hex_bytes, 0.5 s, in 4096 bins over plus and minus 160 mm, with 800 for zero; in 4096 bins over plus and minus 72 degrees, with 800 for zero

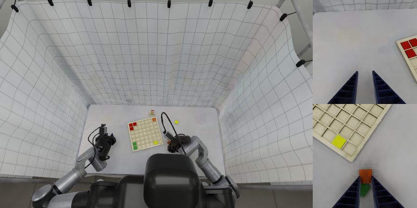R 93 1208 266, -36 88 30, 65 0 76, 22. L -318 1172 318, 1 71 70, 100 1 -2, 30. Camera 1244, 0 91 42, 100 0 0

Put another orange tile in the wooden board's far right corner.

85D80D7AC7FB80180FE2D800800800800800800B71
